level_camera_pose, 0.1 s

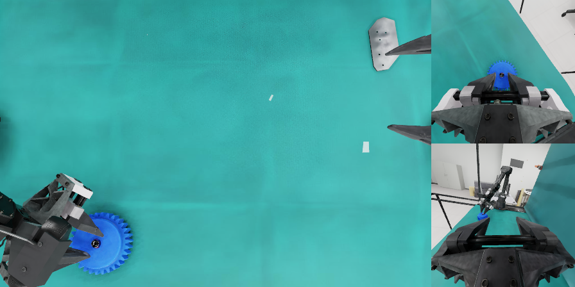R 185 388 133, -100 3 0, 0 -18 98, 70. L -192 617 -29, 53 80 -29, -51 4 -86, 30. Camera 686, -1 98 20, 100 1 0
R546597283400503500500482598070 L452654243553580471449504414030

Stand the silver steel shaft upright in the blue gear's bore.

L452646243554579471449503414030
